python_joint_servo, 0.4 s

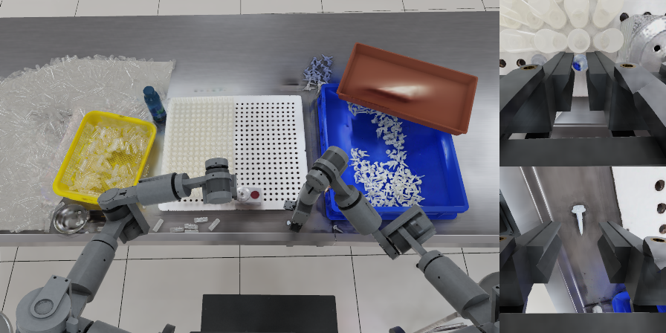R joints 148 -96 -109 -77 27 123 -22, 377 -74 62, 2 7 -100, 96 -28 0, 33. L joints 27 83 -31 -87 -53 105 -84, 447 160 66, 11 3 -99, 2 -100 -3, 10. Camera 7 45 1271, 42 2 -91, 1 -100 -2
right.servo_j([2.580, -1.681, -1.901, -1.341, 0.464, 2.142, -0.386])
right.gripper.move(0.033)
left.servo_j([0.479, 1.453, -0.539, -1.523, -0.924, 1.832, -1.465])
left.gripper.move(0.010)

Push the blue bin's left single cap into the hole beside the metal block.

right.servo_j([2.566, -1.663, -1.941, -1.308, 0.496, 2.082, -0.496])
right.gripper.move(0.016)
